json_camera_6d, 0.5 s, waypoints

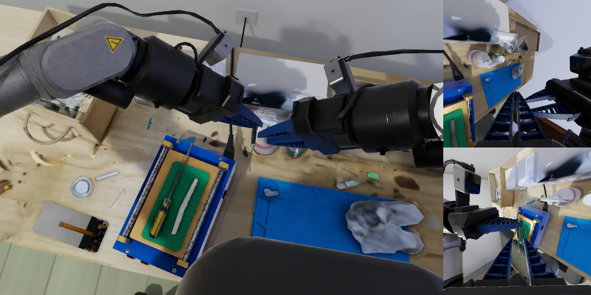R 78 -15 608, -76 9 65, 63 35 69, 23. L 57 -41 638, 78 32 54, 61 -16 -78, 7. Camera 848, 0 -32 -95
{"right": {"position": [0.078, -0.015, 0.608], "rotation": [0.161, -0.934, 0.319, 0.634, 0.345, 0.692], "gripper": 0.023}, "left": {"position": [0.057, -0.041, 0.638], "rotation": [0.163, -0.935, 0.314, 0.609, -0.155, -0.778], "gripper": 0.007}}

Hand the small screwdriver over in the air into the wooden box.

{"right": {"position": [0.103, -0.028, 0.563], "rotation": [0.163, -0.935, 0.315, 0.634, 0.344, 0.693], "gripper": 0.060}, "left": {"position": [0.057, -0.041, 0.638], "rotation": [0.164, -0.935, 0.314, 0.609, -0.154, -0.778], "gripper": 0.000}}
